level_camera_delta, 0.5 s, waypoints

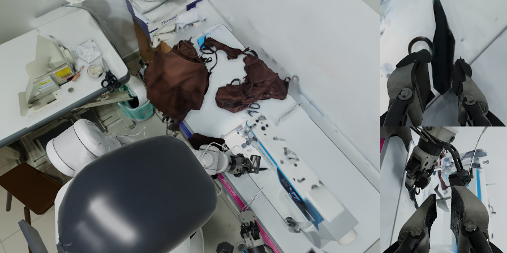R 189 1003 36, -26 12 96, 20 -96 17, 14. L 248 1142 229, 75 66 2, -16 22 -96, 21. Camera 1167, 0 94 34, 100 0 0

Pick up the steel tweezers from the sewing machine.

R500500500500500500486 L502507502501499500485
